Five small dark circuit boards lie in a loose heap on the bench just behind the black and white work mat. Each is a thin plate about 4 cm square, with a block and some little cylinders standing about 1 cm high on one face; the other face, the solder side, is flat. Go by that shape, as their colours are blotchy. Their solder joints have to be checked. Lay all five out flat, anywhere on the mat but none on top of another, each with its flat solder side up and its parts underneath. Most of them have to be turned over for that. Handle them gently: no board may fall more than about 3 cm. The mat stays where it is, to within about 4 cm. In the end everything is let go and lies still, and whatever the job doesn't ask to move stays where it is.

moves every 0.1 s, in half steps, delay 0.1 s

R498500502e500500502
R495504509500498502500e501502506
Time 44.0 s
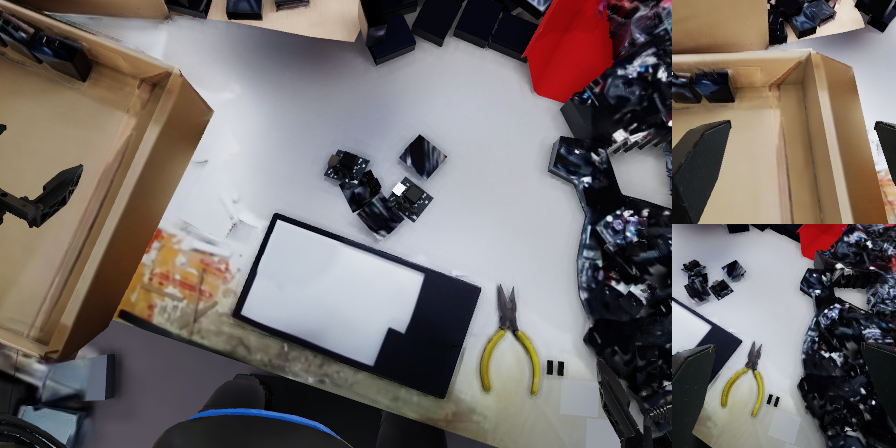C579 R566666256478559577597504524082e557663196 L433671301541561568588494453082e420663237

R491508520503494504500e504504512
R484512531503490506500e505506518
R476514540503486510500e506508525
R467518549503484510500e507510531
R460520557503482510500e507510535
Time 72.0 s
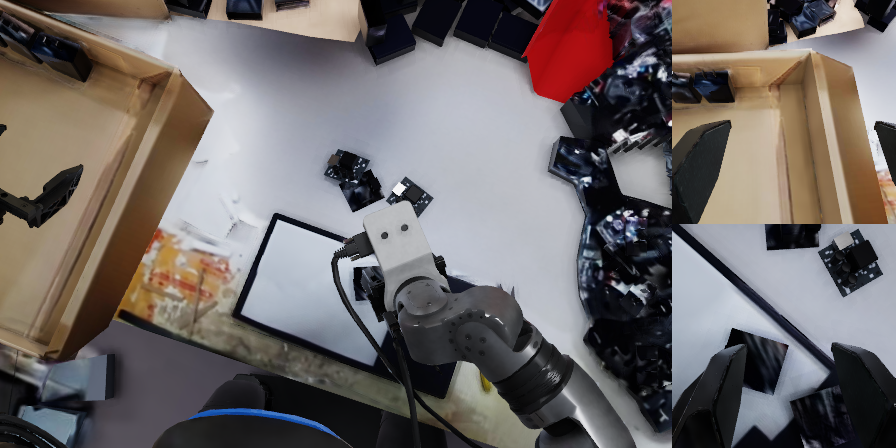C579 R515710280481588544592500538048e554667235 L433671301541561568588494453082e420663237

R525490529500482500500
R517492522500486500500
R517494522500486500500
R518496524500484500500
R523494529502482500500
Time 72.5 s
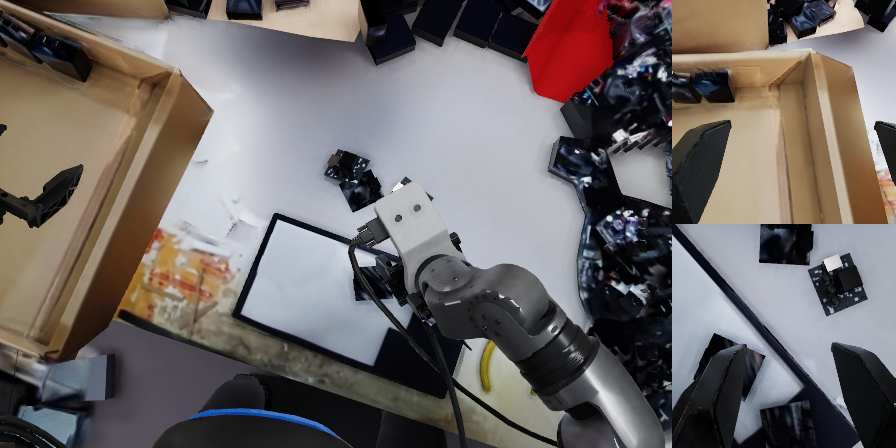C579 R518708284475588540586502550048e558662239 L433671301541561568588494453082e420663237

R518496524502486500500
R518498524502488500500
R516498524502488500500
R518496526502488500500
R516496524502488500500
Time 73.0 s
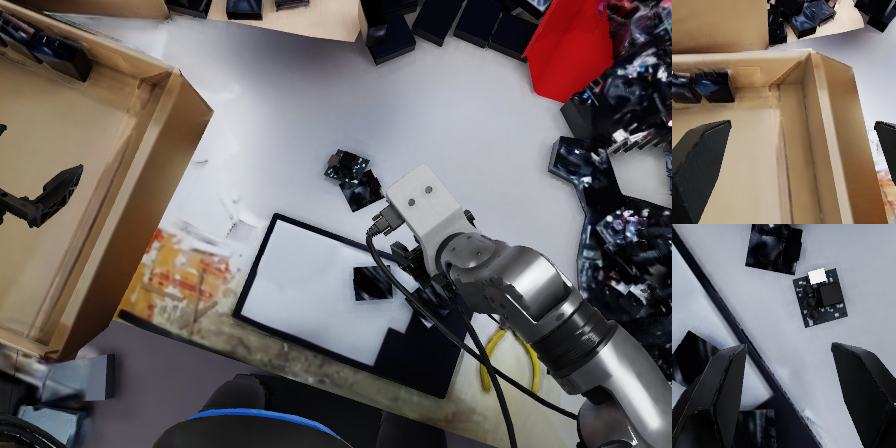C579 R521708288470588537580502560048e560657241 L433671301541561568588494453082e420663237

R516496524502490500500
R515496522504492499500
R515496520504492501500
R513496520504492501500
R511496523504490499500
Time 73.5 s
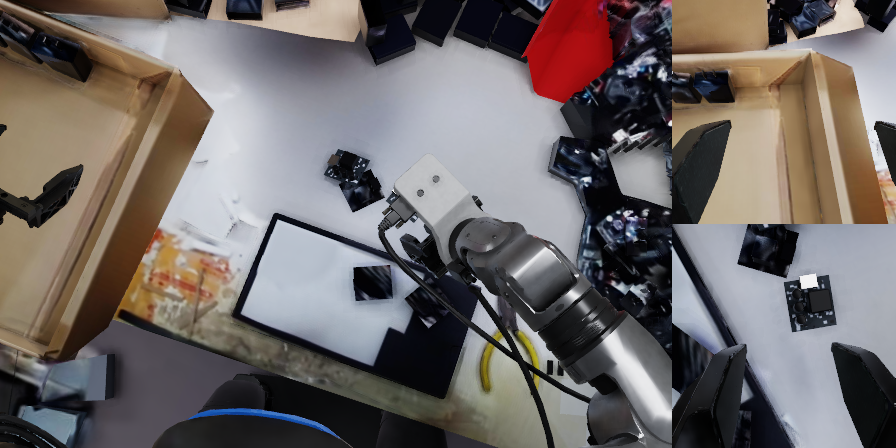C579 R523709290466588533573503568048e561654243 L433671301541561568588494453082e420663237

R511496521504492499500
R513496520504494499500
R513496518504494499500
R513494520504494499500
R513494518504494499500
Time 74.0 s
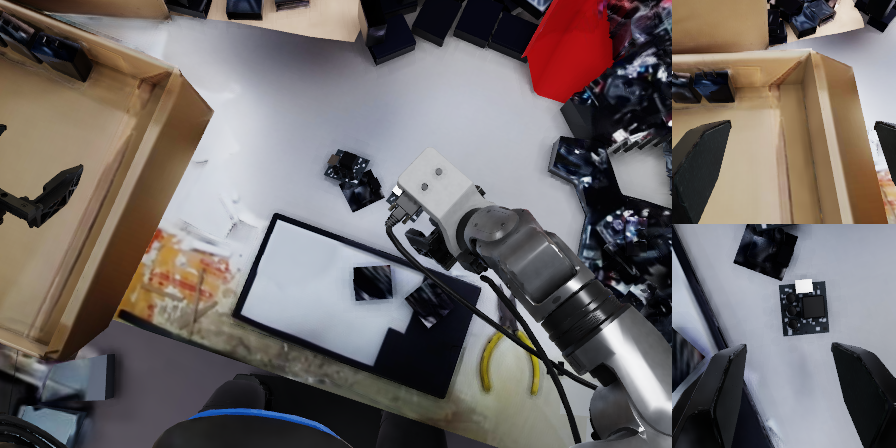C579 R524709292463588530568503574048e560653245 L433671301541561568588494453082e420663237

R511494519504496499500
R511496519504496499500
R509498519
R507498517504498499500
R505498518
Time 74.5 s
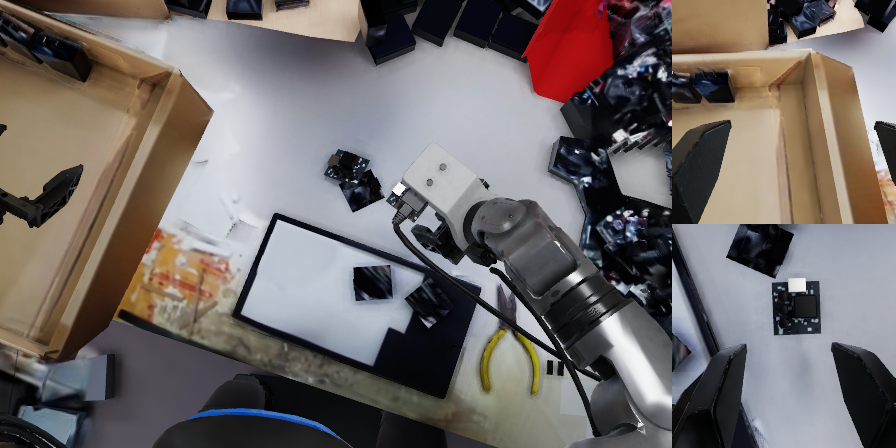C579 R525710293462588529564503576048e560652245 L433671301541561568588494453082e420663237

R505498518504498501500
R505498518
R506494515
R504492514
R504492512
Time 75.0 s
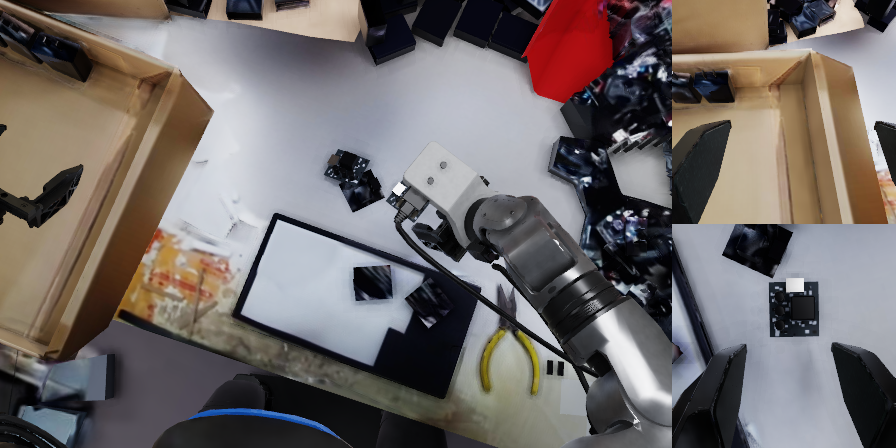C579 R526712294461588528563504578048e559652246 L433671301541561568588494453082e420663237

R506492513
R504492514
R506492513
R504490512
R504490512
R504490512
R504490512
R504490512
R504490512
R504490514
R504492514
R504492512
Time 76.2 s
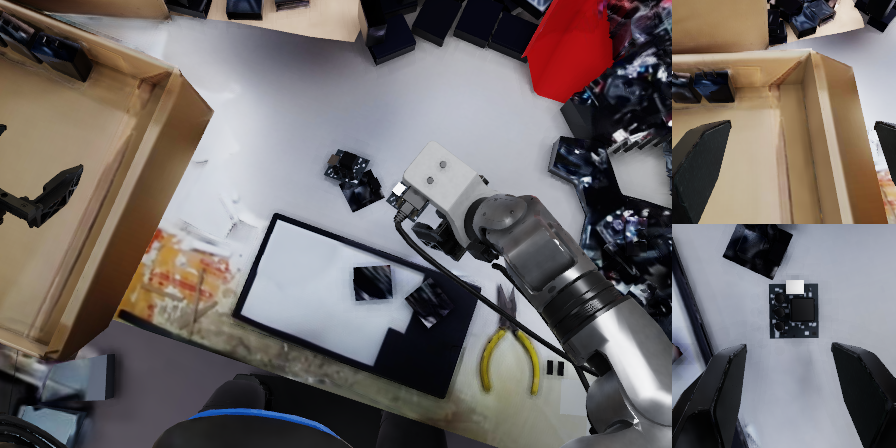C579 R526711294460587528563503578048e559652246 L433671301541561568588494453082e420663237

R503494510
R503492510
R503492510
R501492510
R503492510
R503492510
R503492510
R503492510
R503492510
R503494508
R503496506
hold
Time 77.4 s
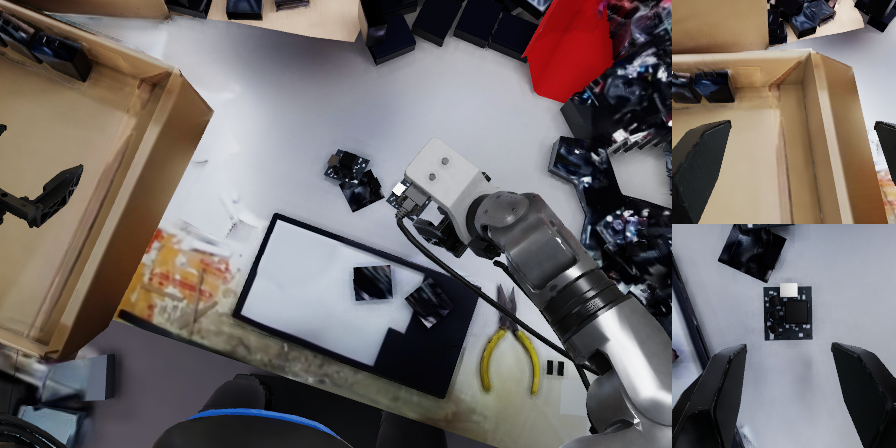C579 R526711295461587529563503578048e559652246 L433671301541561568588494453082e420663237

hold
R497506507 L506502499502504498500
R493512509500498500500 L514504498502506498500
R487520510 L518504495503508495500
R485526508 L519504495503508495500
R489522506 L516502496503508495500
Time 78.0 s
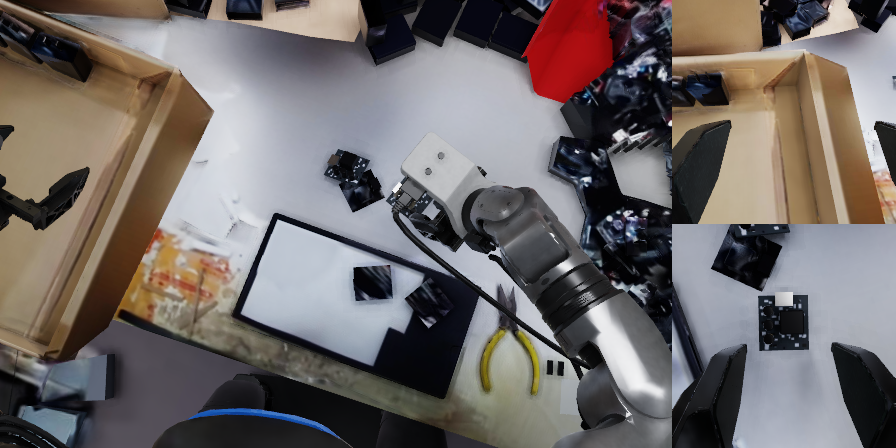C579 R525712297460587530563502578048e558653247 L434672301543560568587493451082e421664236

R491524507 L516500498504508497500
R489526508 L520502497503510495500
R489524506 L520504497503508495500
R495520505 L525506494503510495500
R492520503 L531508491503514495500
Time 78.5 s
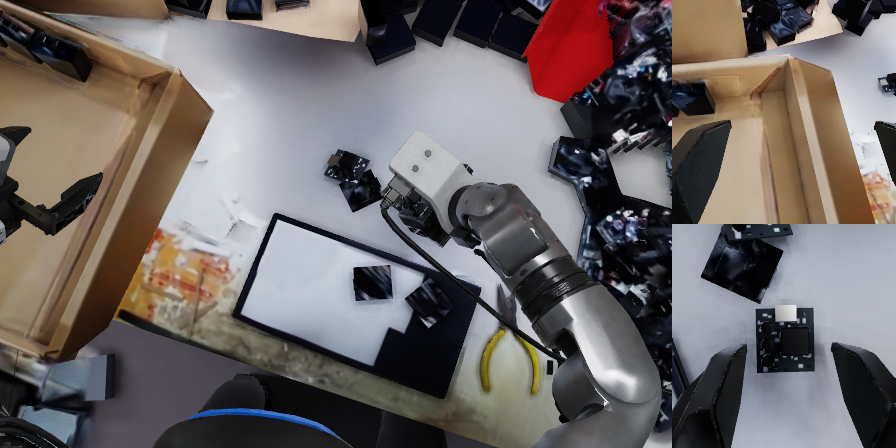C579 R522717299460587530563502578048e554656249 L438673300549556567584491446082e422666235

R492516503 L523506494503512495500
R494512501 L525506494503512495500
R494510501 L531506493505512493500
R494508499 L525506494503510493500
R494506499 L527506494503512495494
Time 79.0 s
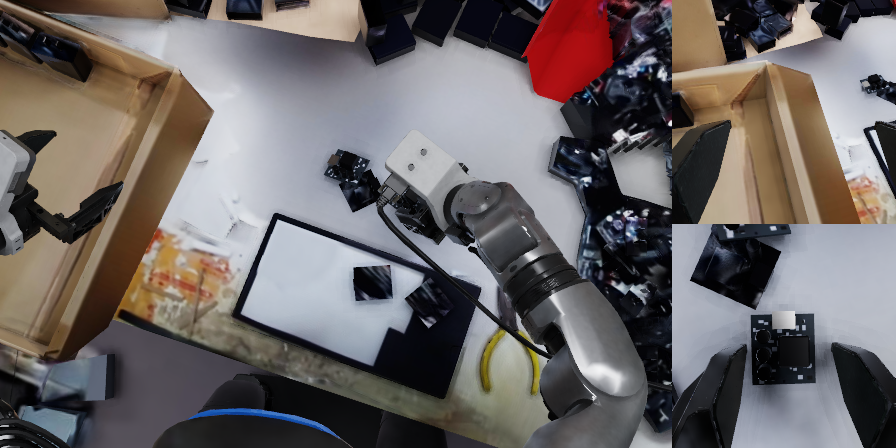C579 R522720300461587530563502577048e552657250 L443674299556552564579490440082e424669234

R495506497 L531508491503514495494
R495504497 L527508492501512496487
R495504497500498498494 L529506492503512495487
R495504497500498498494 L531508491503514493487
R495504497500498498487 L527506494503512493493
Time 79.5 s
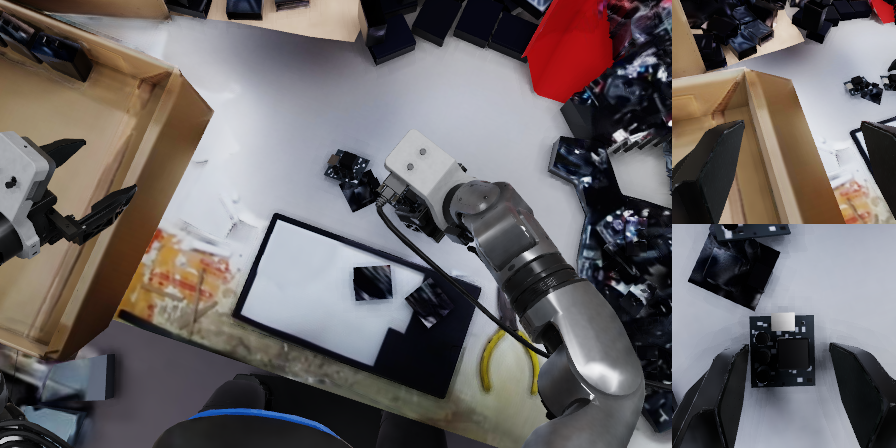C579 R522720300461587530563502577045e551657250 L447675298561550562575489435066e425671233

R493504495500498500487 L529506494503512493500
R493504495500498500487 L533510491503512493500
R493504495498498500489 L527508492503512495500
R495506495498498500494 L529506492503512495500
R495506495498498500494 L533506491503514493500
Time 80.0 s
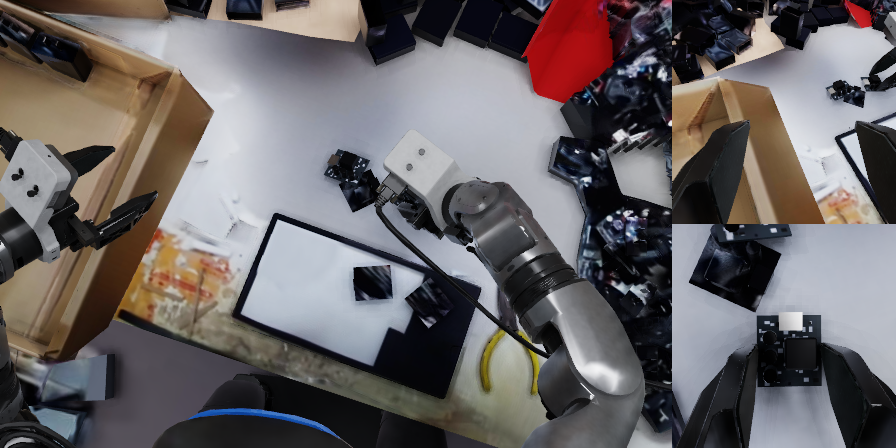C579 R521720300461587530563502578035e551657250 L453677297568545558569488428060e427673232

R495504497500498500494 L529508492503512493500
R495496497498498498504 L529508492503512495500
R495488495 L533508491503514493500
R495490495 L529508492503512493500
R493482493499500504500 L525508492503510493500
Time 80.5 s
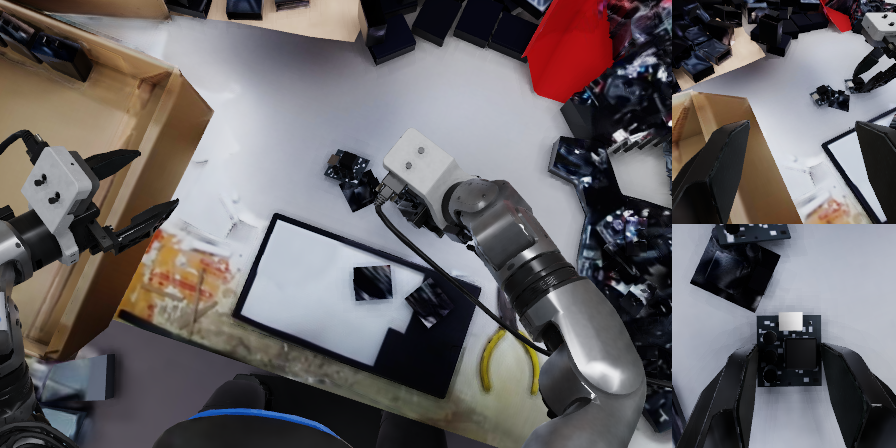C579 R522719300461587529563501578035e552657251 L459678296574541554562488423060e429675231

R491474495497502509500 L525508492503510495500
R489468496495502509500 L529508492501512496500
R487474494489506520500 L533508491503514493500
R487476492484508529500 L535510491503514493500
R489484494488508526500 L527508492503512495500
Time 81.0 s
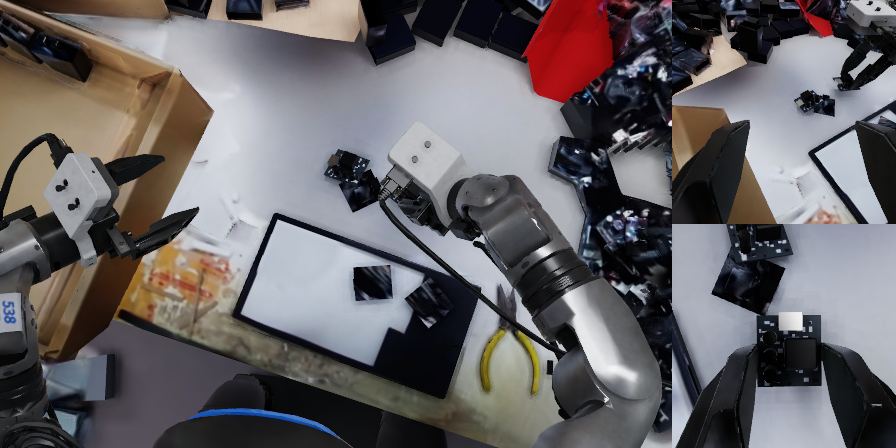C579 R521714300456585527564509576035e554655250 L464679295579536549556488418060e431676231

R491486493486510528500 L529508492503512495500
R489484492485512533500 L531510491503514493500
R493490491486510526500 L527508492501512494500
R491488491486510528500 L527508492503512495500
R488486490483512533500 L533508491505514493500
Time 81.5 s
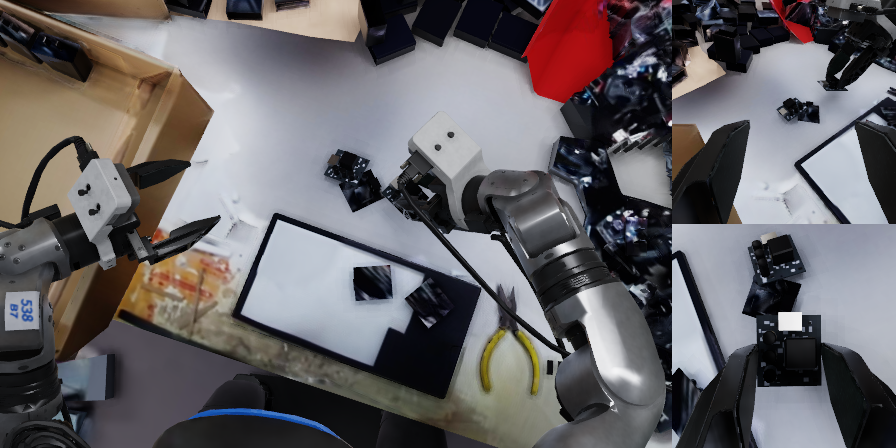C579 R519710299441578523566529569035e554655250 L469681293584532543549488414060e433678230

R489488492486510526500 L529506492503510495500
R486486490486510528500 L529506492503512495500
R484486486483510533500 L533506491505514493500
R486490488486508528500 L529504492505512493500
R486488488484510529500 L529504492505512493500
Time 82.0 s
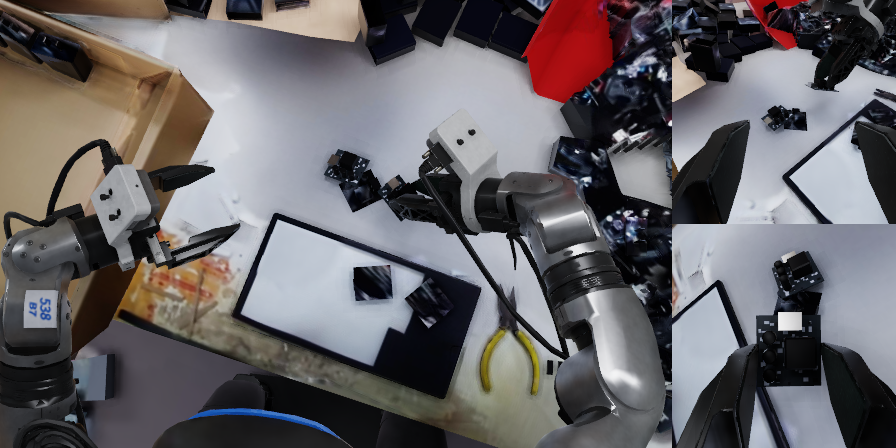C579 R517707297428566522563549560035e555655249 L475683292589527538542488410060e435679230

R482484487481512535500 L531504491505514493500
R480482485478514542500 L537506490505518493500
R479480483476514544500 L539506490505518493500
R479480483478514544500 L539506490505518493500
R479478483478514544500 L539506490507518491500
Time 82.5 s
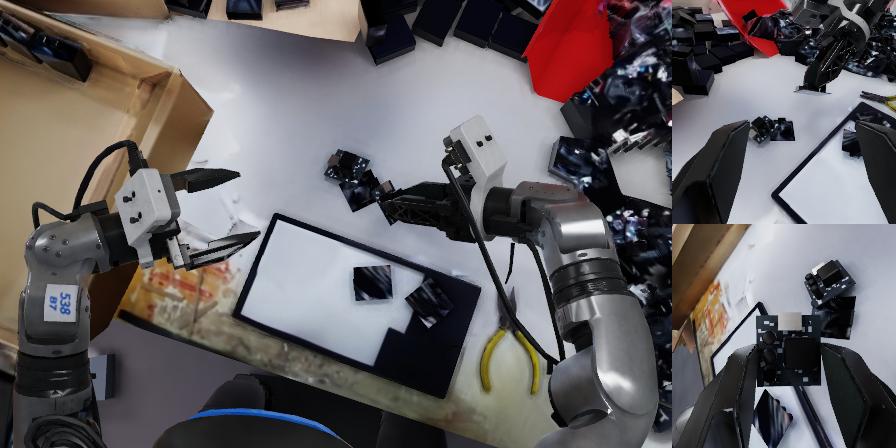C579 R514703295415549522553571547035e554657248 L480684291593523530533490406060e437680232

R479478483478514544500 L537506490507518491500
R480478485476514544500 L537506488507518491500
R480478485476514544500 L535504489507518491500
R482478485478514542500 L535504489507518491500
R486484488484510529500 L527502492503514493500
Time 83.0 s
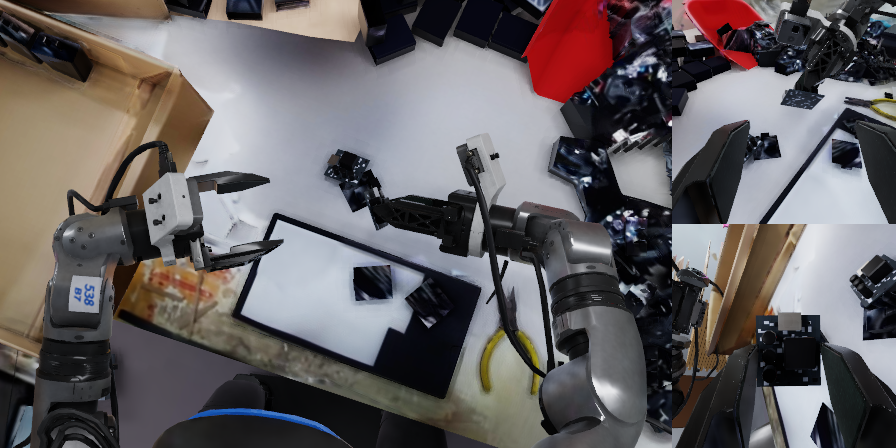C579 R511699293407527525535588531035e553660246 L486686290596517521523492403060e440681233

R484484488486510528500 L525502492503514495500
R482482487484510531500 L525500492505514495500
R484486488486508528500 L523500492505512493500
R484484490486506528500 L521500493505512493500
R484484490486508528500 L521498493505512493500e498496512
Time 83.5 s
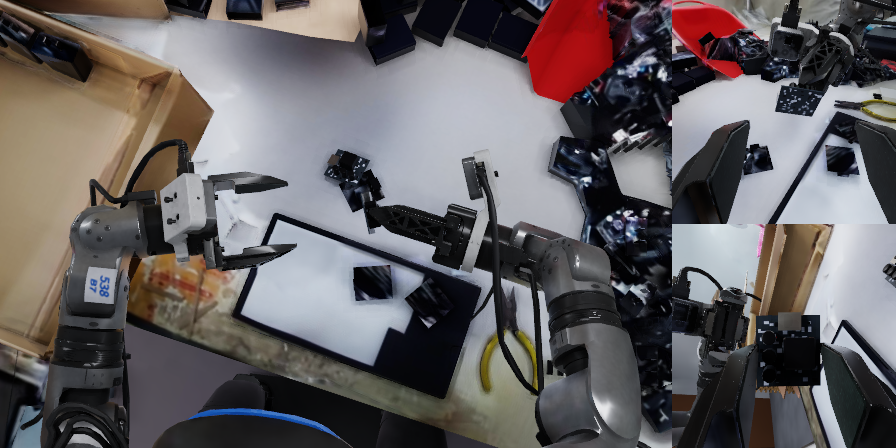C579 R508695291406510532516597518035e553663243 L490687289598512513514494401060e442681236

R488486488484508529500 L523498492505512493500e496494515
R488490490489506520500 L519494493503510493500
R489488492491504520500 L519492495501508494500
R488490490491504520500 L516494496501508496500
R486490490489504522500 L516494496503508493500
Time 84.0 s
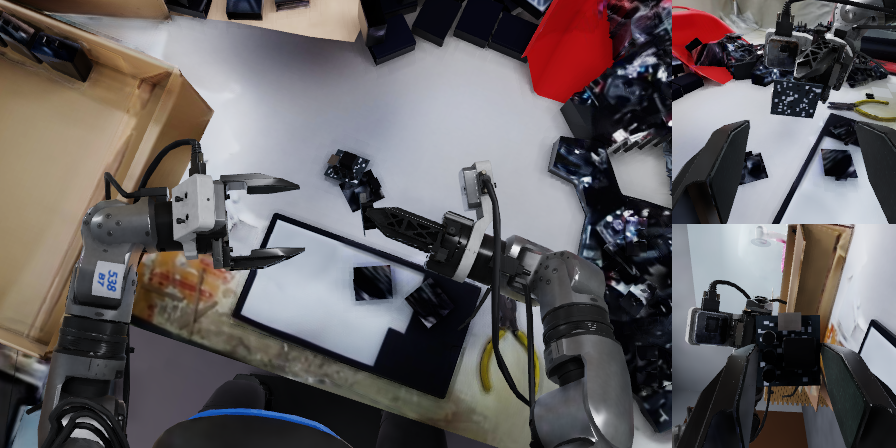C579 R507693290407498537502599510035e552666241 L492688288599510508509496400060e442680238

R488490490489504522500 L517494493503508493500
R489490492491504518500 L517494493503508493500
R491492491492504517500 L515492494501506496500
R490492489492504517500 L516492496501506496500
R488492490491504518500 L516492496501506496500e495496507
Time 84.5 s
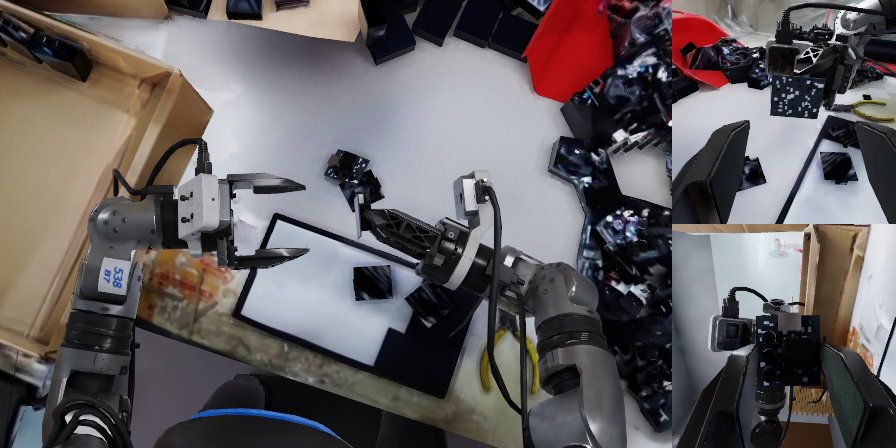C579 R506691289409491541492600505035e552667239 L493688288599509506506497400060e443680239

R491490491491502518500 L516494496501504496500e493494507
R489490492491502518500 L516494496501504496500
R490492489491502518500 L516492496501504494500
R491492491491504518500 L514494496501504496500
R489490492492502517500e485520482 L516492496503506495500
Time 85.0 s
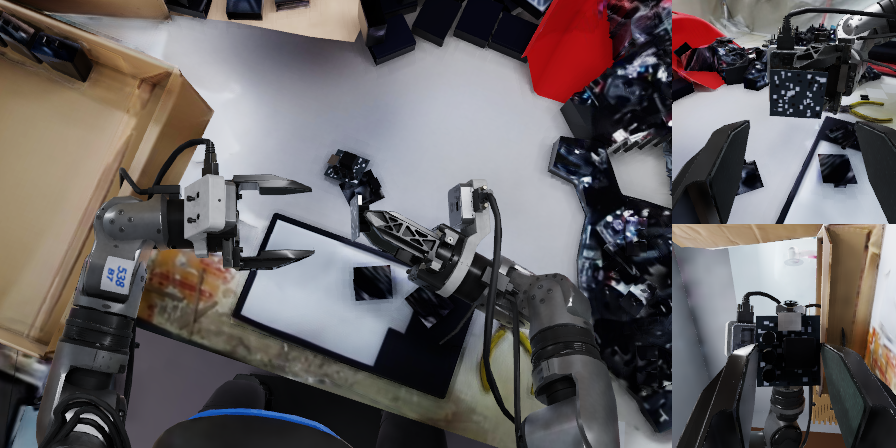C579 R505689288413483546481598500035e551669237 L495688287600509504504497400060e442680240

R489492492492502517500e483520482 L518492495503506495500
R492496489492502513500 L518492495501506496500
R497498492495500507500 L514494496501504496500
R493498491 L512494496
R491496493 L512494496
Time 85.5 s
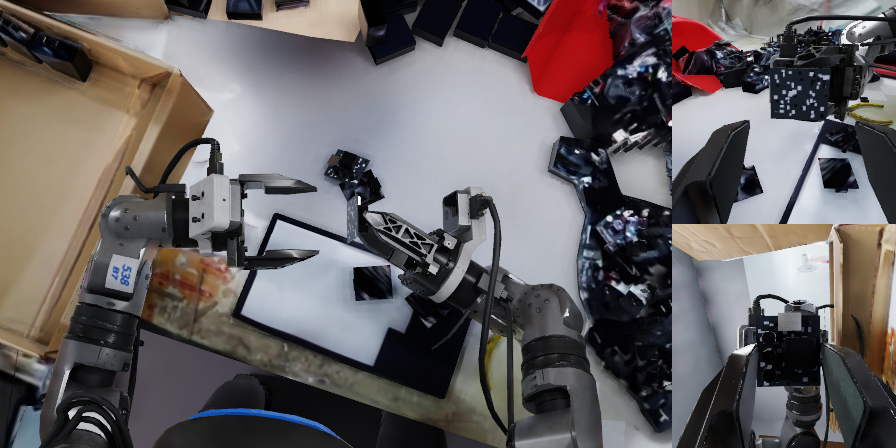C579 R505688288416478549474596497035e549672234 L496688287600507503503497400060e442680240

R491498493 L510494497
R491496493 L510494497
R491498493 L510494497
R493498493 L510492497
R493498493 L510492497
R491498493 L510494497
R491498493 L510494497
R493498493 L510492497
R493498493 L510492497
R491498493 L510492497
R491498493 L510492497
R493498493 L510492497
R493498493 L510492497
R491498493 L508494497
